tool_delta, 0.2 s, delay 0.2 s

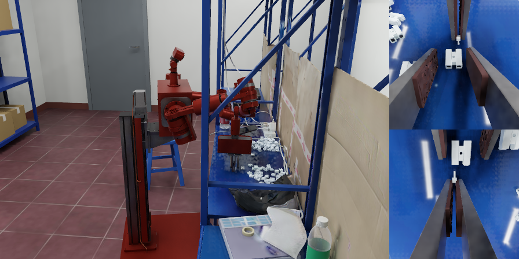R 193 784 1569, -1 100 0, 100 1 -9, 2. L 204 786 1614, -7 61 -79, -100 0 9, 28. Base. Camera 804, 0 34 94, 100 0 0

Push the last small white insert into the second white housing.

R501500502500500500498 L500501502499500500479 B500500500
